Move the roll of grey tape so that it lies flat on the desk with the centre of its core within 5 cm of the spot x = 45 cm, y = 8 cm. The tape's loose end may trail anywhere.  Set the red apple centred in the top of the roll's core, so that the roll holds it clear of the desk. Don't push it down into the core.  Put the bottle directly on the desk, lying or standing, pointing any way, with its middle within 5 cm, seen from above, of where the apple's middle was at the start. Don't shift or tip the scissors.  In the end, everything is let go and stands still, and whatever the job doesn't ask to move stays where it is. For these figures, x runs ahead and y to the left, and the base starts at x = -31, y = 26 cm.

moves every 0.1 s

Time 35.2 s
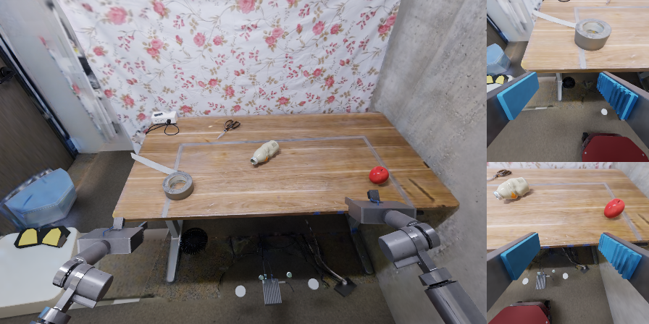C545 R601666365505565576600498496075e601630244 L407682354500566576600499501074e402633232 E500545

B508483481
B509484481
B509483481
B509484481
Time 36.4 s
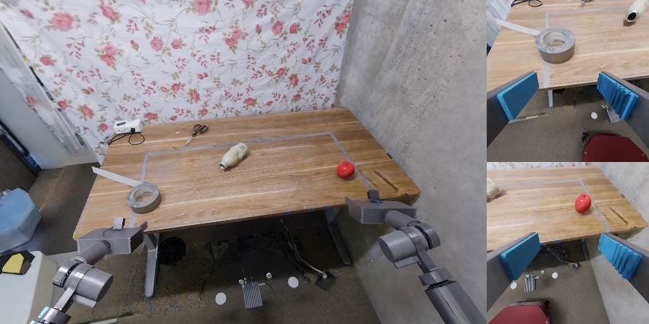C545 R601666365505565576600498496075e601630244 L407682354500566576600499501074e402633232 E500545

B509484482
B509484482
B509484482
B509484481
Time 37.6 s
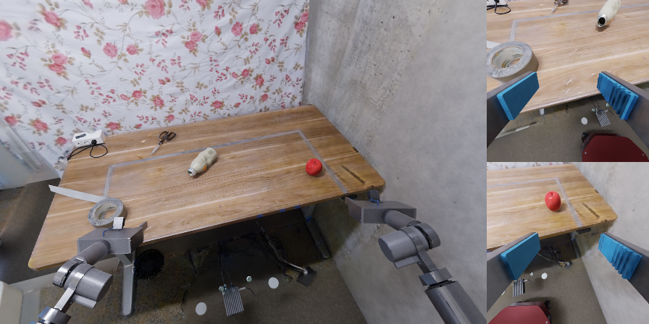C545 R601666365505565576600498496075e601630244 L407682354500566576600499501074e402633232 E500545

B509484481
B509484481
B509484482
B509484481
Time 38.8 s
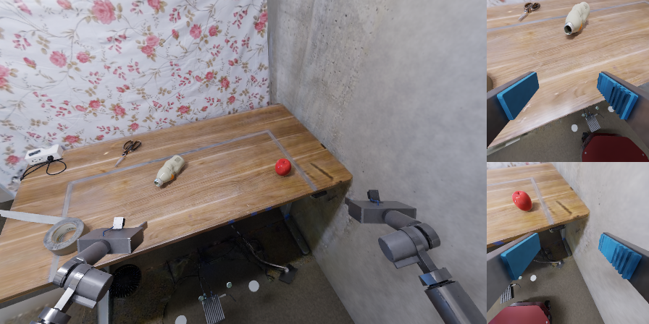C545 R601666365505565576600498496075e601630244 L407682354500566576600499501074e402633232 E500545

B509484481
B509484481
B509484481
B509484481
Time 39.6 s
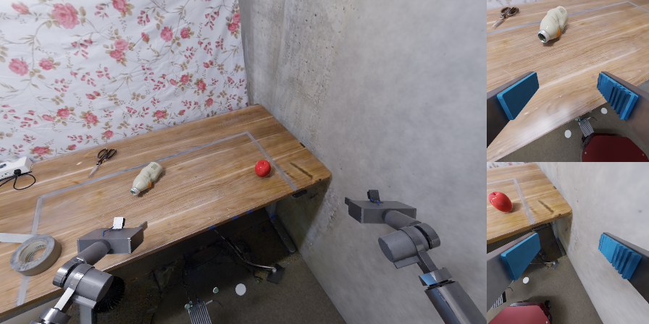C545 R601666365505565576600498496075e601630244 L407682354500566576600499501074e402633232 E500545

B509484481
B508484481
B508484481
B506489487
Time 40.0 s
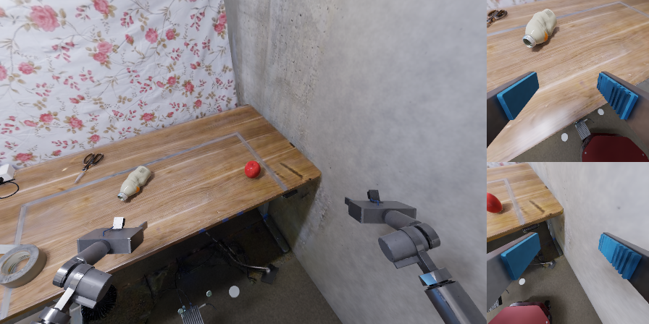C545 R601666365505565576600498496075e601630244 L407682354500566576600499501074e401633231 E500545

B504493492
hold
hold
hold
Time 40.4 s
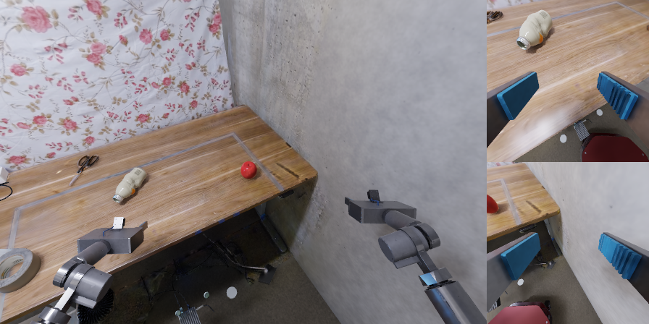C545 R601666365505565576600498496075e601630244 L407682354500566576600499501074e401633232 E500545

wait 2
L493502499499499500500e499500500
L473507495497496502500e495499500
L446512489495492503500e489498500
L423515482492489503500e485497499
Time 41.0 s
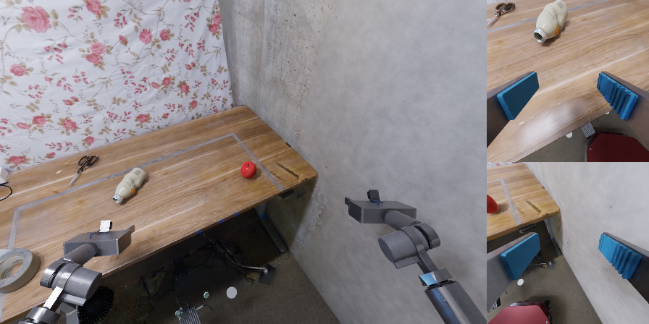C545 R601666365505565576600498496075e601630244 L391686351492570571600502509074e398632231 E500545

L407513475491486503500e481495500
L398508468491483503500e479494500
L394501461492482502500e478493499
L397493457494482500500e478492499
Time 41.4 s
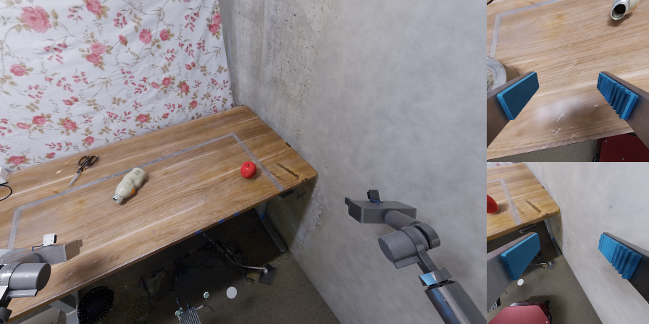C545 R601666365505565576600498496075e601630244 L348688336474577558594508532074e390630232 E500545

L405485455497482498500e479492499
L416479457499483497500e480492499
L428476461501485497500e481492500
L441475466503488497500e484492500
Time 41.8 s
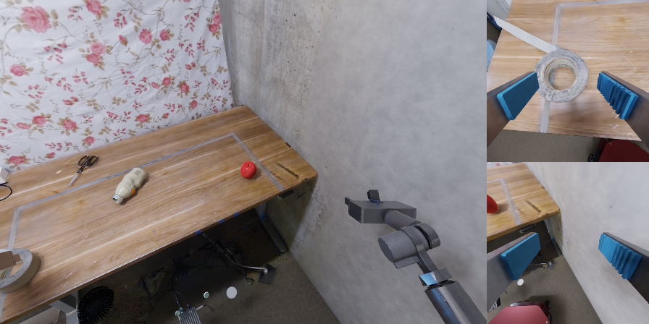C545 R601666365505565576600498496075e601630244 L314680319465579550585505553074e382627232 E500545

L455476473504490497500e488494500
L469480481504493498500e491495500
L483488490503496499500e495497500
L494496496e498499500
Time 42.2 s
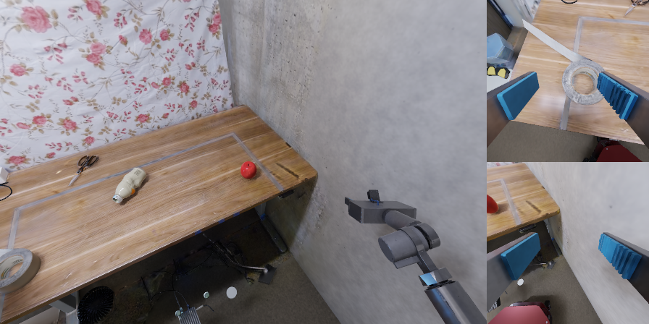C545 R601666365505565576600498496075e601630244 L302673313462578550580500560074e378625232 E500545

hold
hold
hold
hold
L499505501500500500486
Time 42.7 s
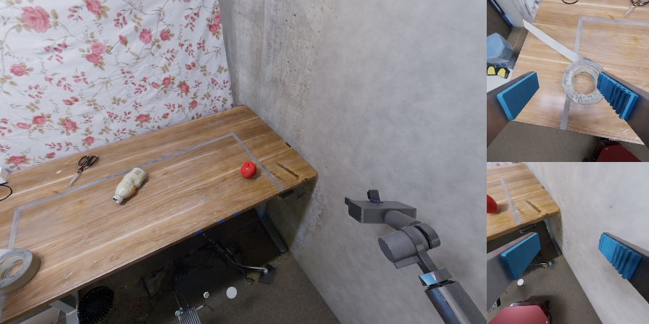C545 R601666365505565576600498496075e601630244 L302674313462578550580500560070e378625232 E500545

L498511502499500500486
L498514503499500500494
L498509502
L498508502
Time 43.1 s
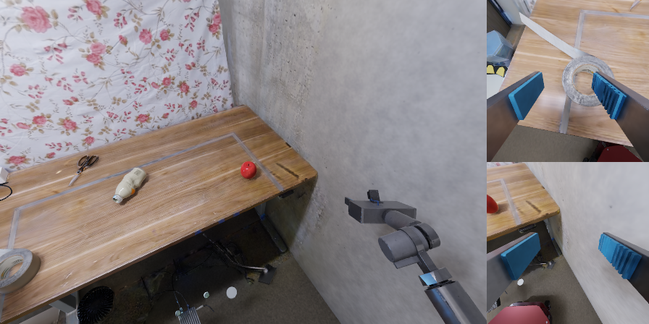C545 R601666365505565576600498496075e601630244 L302679313462579549580500560061e378625233 E500545

L498512502
L498514502
L498513503
L498513503
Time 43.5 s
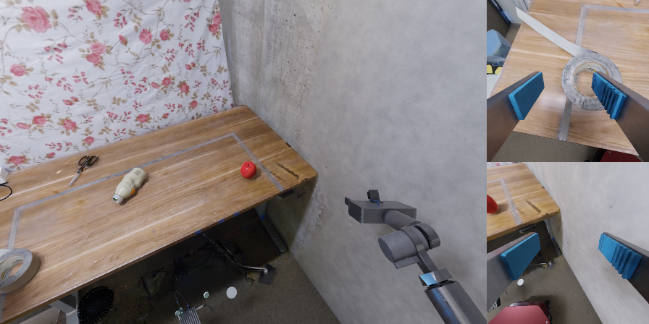C545 R601666365505565576600498496075e601630244 L301684314462578549580500560061e378625234 E500545

L498512503
L498512503
L498512504
L497513504
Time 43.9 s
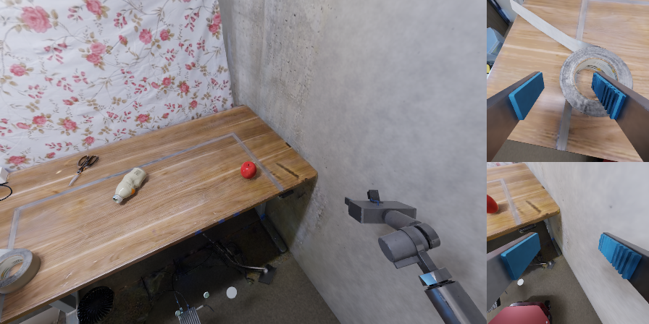C545 R601666365505565576600498496075e601630244 L300690315462579549580500560061e378625236 E500545

L497512504
L497511504
L498510504
L498507503
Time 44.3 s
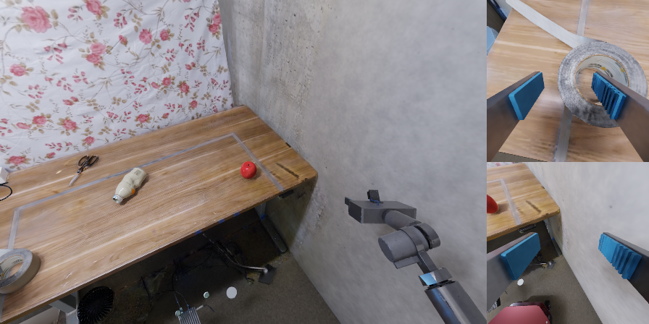C545 R601666365505565576600498496075e601630244 L299695317462579549580500560061e377624239 E500545

L498506503
L498507503
L498506503
L498506503
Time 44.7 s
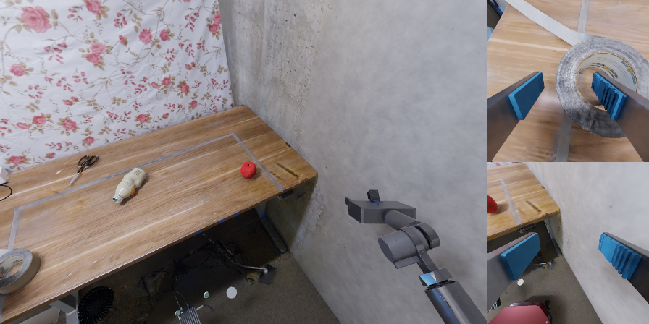C545 R601666365505565576600498496075e601630244 L298698318463579549580500560061e376623240 E500545

L498505503
L498504502
L498504502
L499504502
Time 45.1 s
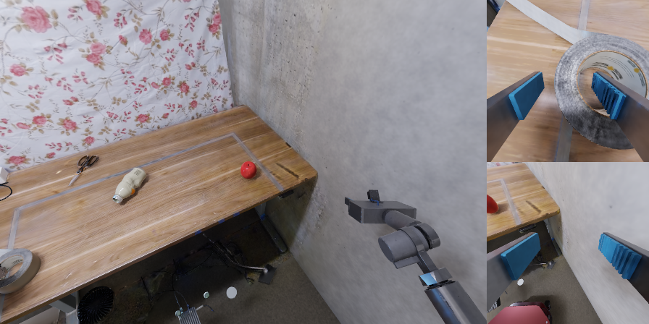C545 R601666365505565576600498496075e601630244 L298700319463579549580500560061e375623242 E500545

L499503502
L499503502
L499502502
L499502502
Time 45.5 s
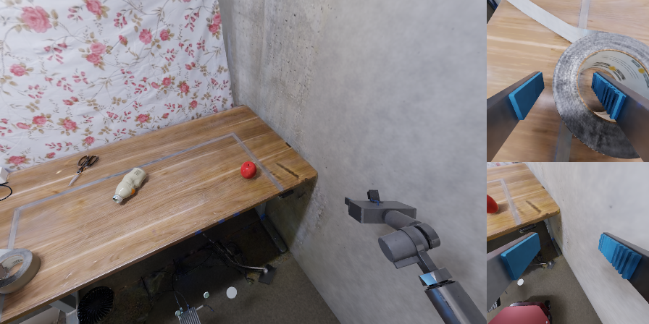C545 R601666365505565576600498496075e601630244 L297701319463579549580500560061e375622243 E500545

L499503502
L499503502
L499503502
L499503502
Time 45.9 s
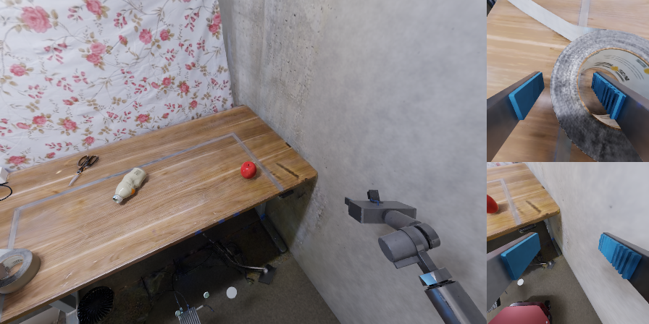C545 R601666365505565576600498496075e601630244 L297703320463579549580500560061e374621245 E500545

L499503502
L499503502
L499502501
hold
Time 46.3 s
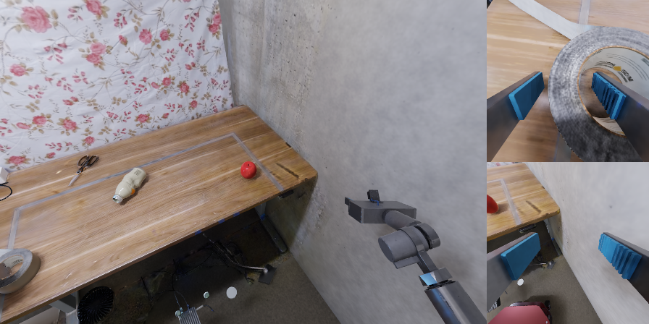C545 R601666365505565576600498496075e601630244 L297704320463579549580500560061e373621246 E500545

hold
hold
hold
L500499500500501500460
L500500500500501500460
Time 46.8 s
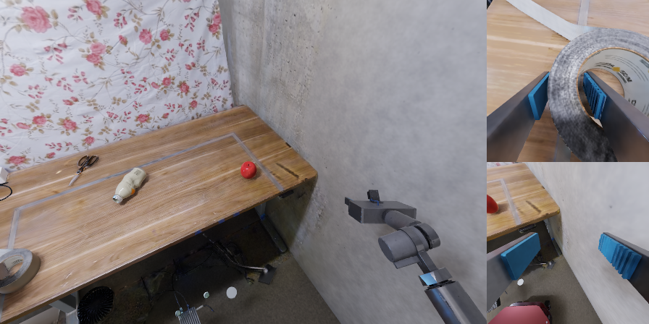C545 R601666365505565576600498496075e601630244 L297704321463578550580500560035e373621246 E500545

L499500500500500500461
L500499500500500500468
L500500500500500500468
L500500500500500500468
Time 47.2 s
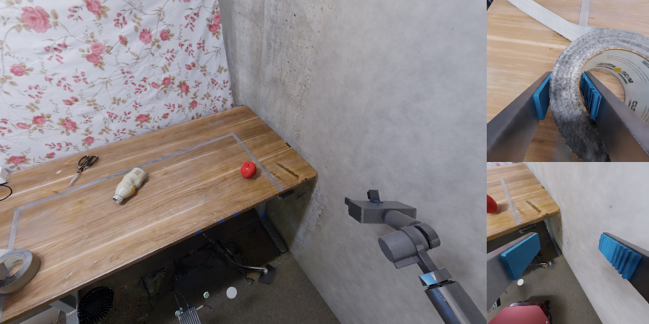C545 R601666365505565576600498496075e601630244 L296704321463578550580500560033e373621245 E500545

hold
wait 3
L501488498
L503476496
L504464493
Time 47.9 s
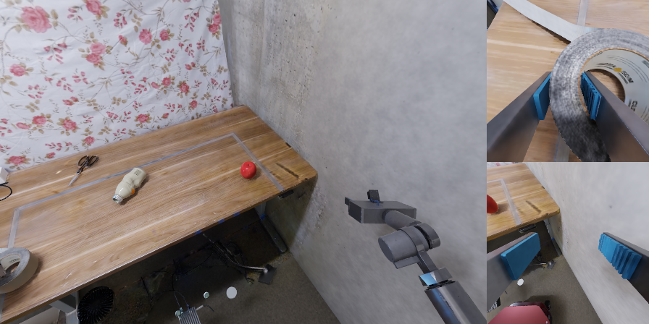C545 R601666365505565576600498496075e601630244 L298697319463579549581500559033e375622242 E500545

L505455492
L505453491
L506453492
L506452492
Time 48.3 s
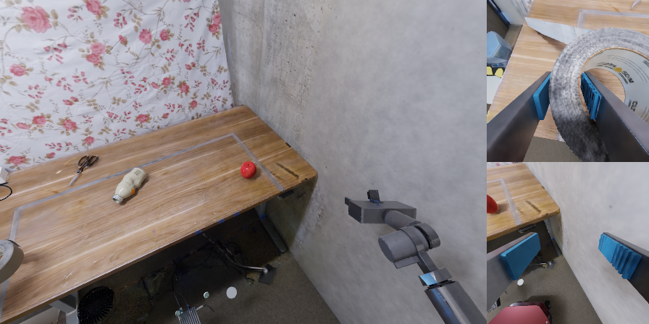C545 R601666365505565576600498496075e601630244 L300677316463579549580501559033e376623236 E500545

L505452492
L504452492
L505452493
L504460494
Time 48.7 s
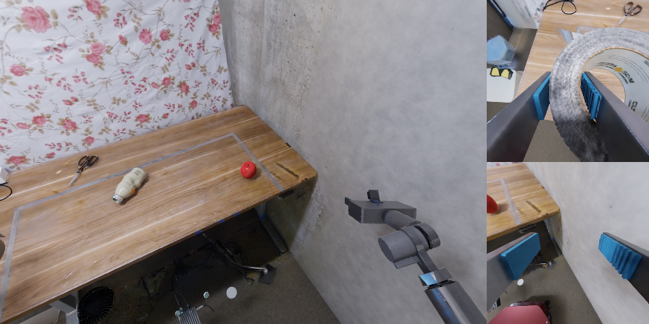C545 R601666365505565576600498496075e601630244 L302658313463579549580501560033e373622234 E500545

L503468495
L502483497
L500495500
hold
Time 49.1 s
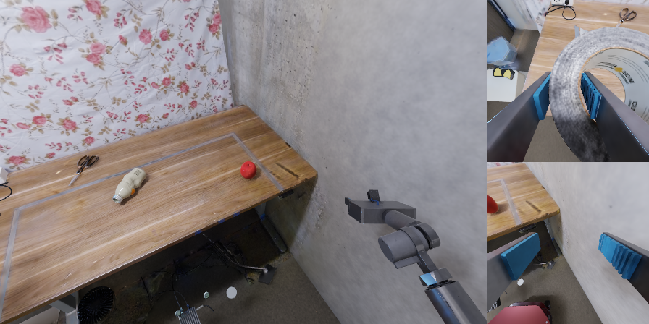C545 R601666365505565576600498496075e601630244 L303652312463579549580501560033e371621234 E500545

hold
hold
hold
hold
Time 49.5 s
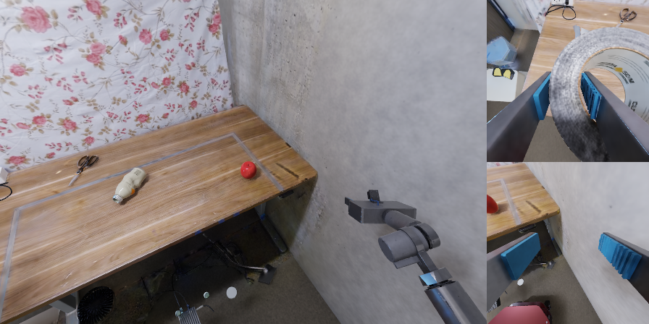C545 R601666365505565576600498496075e601630244 L303652312463579549580501560033e371621234 E500545

L501502501e500500500
L505509504499499498490e502501502
L510520508498497496490e503501506
L516528513497496495490e505503509
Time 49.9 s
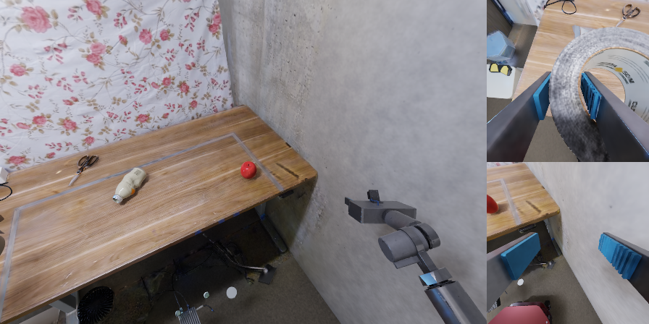C545 R601666365505565576600498496075e601630244 L305658314464581546578499563033e372621236 E500545

L521535516495495494490e506503511
L527539520495495494490e507503514
L533542523495495495490e510504515
L538542527495496496490e511504518
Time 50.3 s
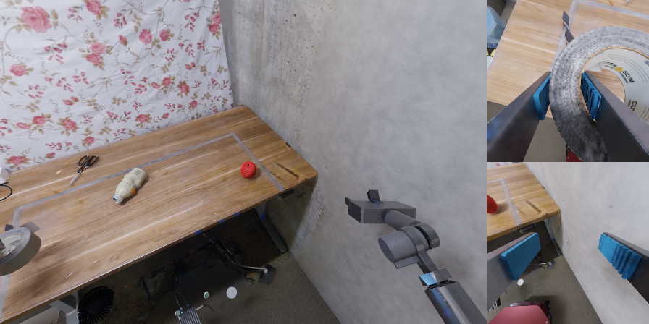C545 R601666365505565576600498496075e601630244 L318675323468587537572497569033e376623241 E500545

L543540530495497498490e512503520
L546535532496498500490e513503521
L550531534497500502490e514502522
L552526536498501503490e514501522
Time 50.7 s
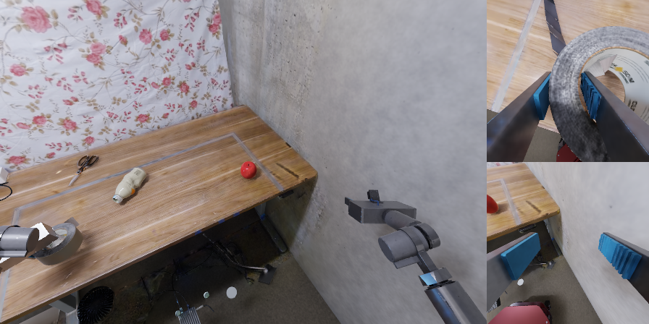C545 R601666365505565576600498496075e601630244 L338690336466589532570501572033e381624250 E500545

L554519538500503504490e515500522
L554513539503505505490e515500520
L554508538504506505490e515499519
L553503535505506505490e515498518
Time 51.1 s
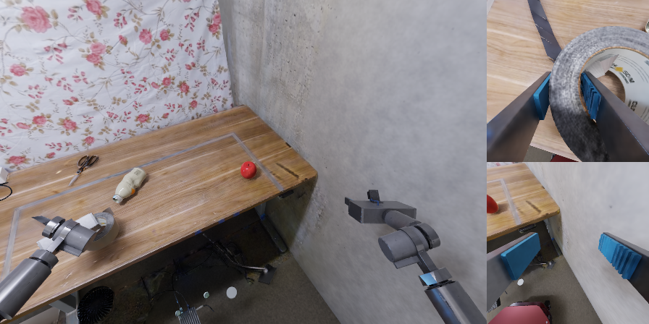C545 R601666365505565576600498496075e601630244 L361695351462585538574503567033e388624258 E500545

L549499532506506504490e513498516
L543498528506506504490e512498514
L536496523505505503490e510498511
L527496517504505502490e507498508
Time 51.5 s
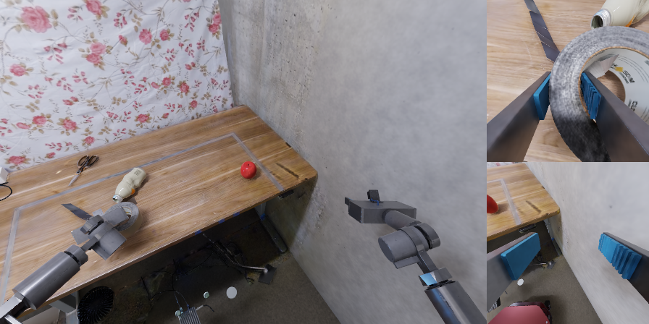C545 R601666365505565576600498496075e601630244 L378694362462579547579501561033e392623264 E500545

L516497510503503501490e504499504
L506499503e501499502
hold
hold
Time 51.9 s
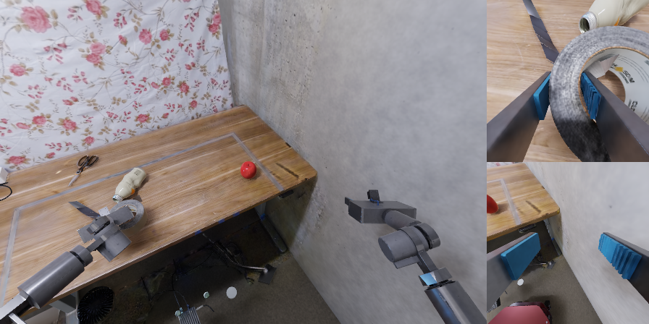C545 R601666365505565576600498496075e601630244 L381694364462578550580500560033e393623264 E500545

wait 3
L500504500
L500508500
L500508500
L500507500
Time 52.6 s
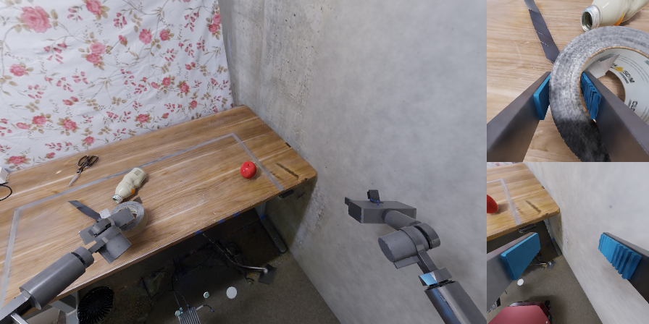C545 R601666365505565576600498496075e601630244 L380696363462578549580501560033e393623265 E500545

L500506500
L500506500
L500505500
L500505500
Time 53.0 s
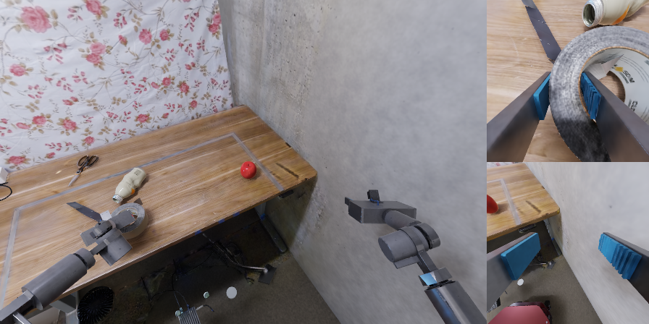C545 R601666365505565576600498496075e601630244 L380699363462578549580501560033e394623265 E500545

L500504501
L500504500
L500503500
L500503500
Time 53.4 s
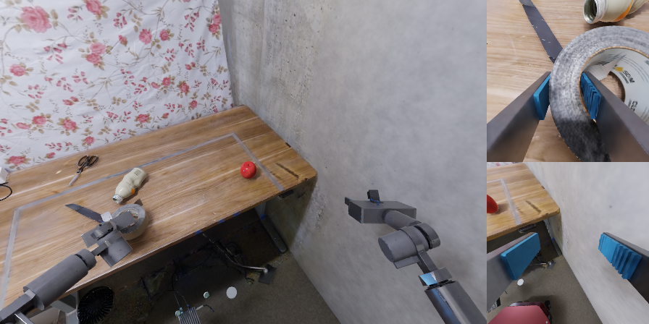C545 R601666365505565576600498496075e601630244 L380701363462578549580501560033e394623265 E500545

L500504500
L500504500
L501504500
L501504500
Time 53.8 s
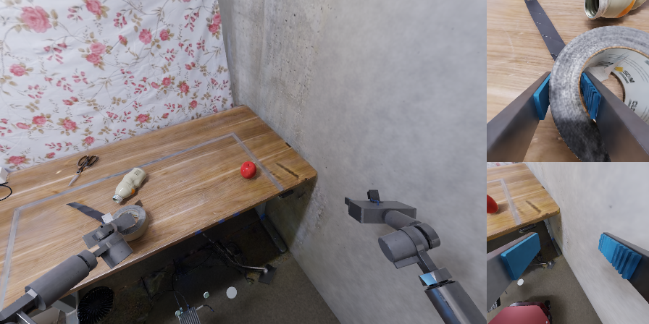C545 R601666365505565576600498496075e601630244 L380702363462578549580501560033e395623266 E500545

L500503501
L500503500
L500503500
hold
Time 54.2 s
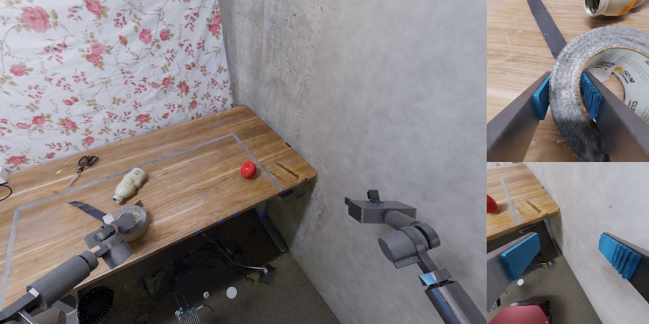C545 R601666365505565576600498496075e601630244 L380703364462578550580500560033e395623266 E500545

hold
hold
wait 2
L500500500499500501540
L500499500499500501540
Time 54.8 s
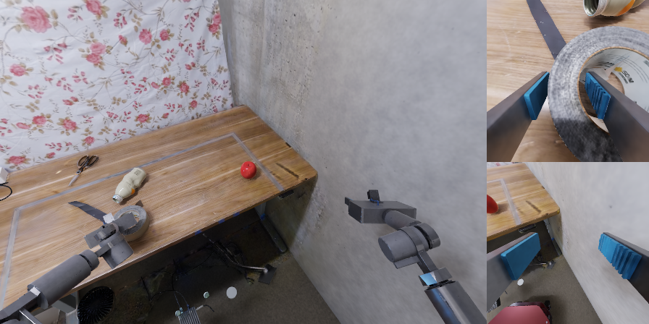C545 R601666365505565576600498496075e601630244 L380703364462578550580501560057e396623266 E500545

L500499500500500500530
hold
hold
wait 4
L503489497
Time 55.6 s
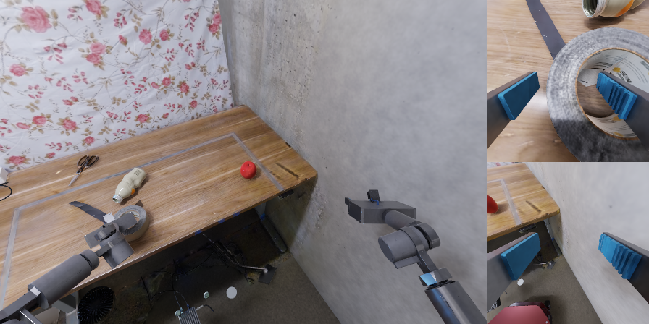C545 R601666365505565576600498496075e601630244 L381702364462578550580500560073e395623266 E500545

L505477494
L507467490
L508460487
L509457487
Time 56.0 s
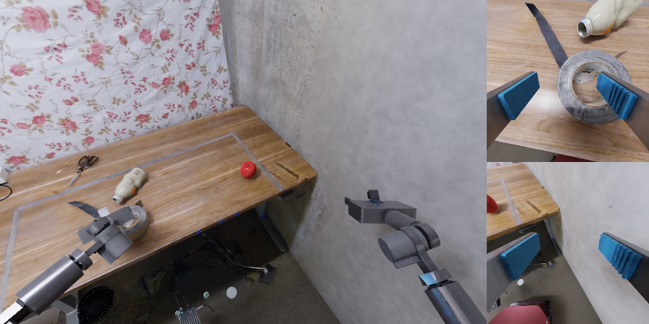C545 R601666365505565576600498496075e601630244 L384687360462578550580500560073e393625261 E500545

L509457487
L508465489
L506472491
L503486495
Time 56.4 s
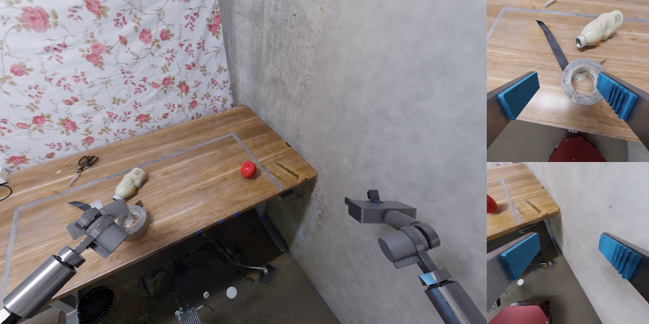C545 R601666365505565576600498496075e601630244 L387673356462578550580500561073e392625260 E500545

L500497499
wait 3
B500501506
B500503512
B501504517
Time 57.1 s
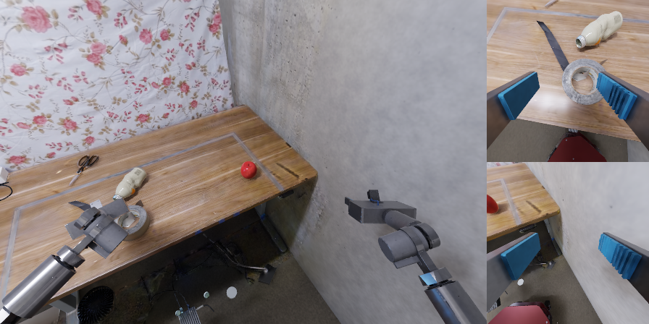C545 R601666365505565576600498496075e601630244 L387673356462578550580500561073e392625260 E500545

B501505518
B501506520
B501506520
B502506520
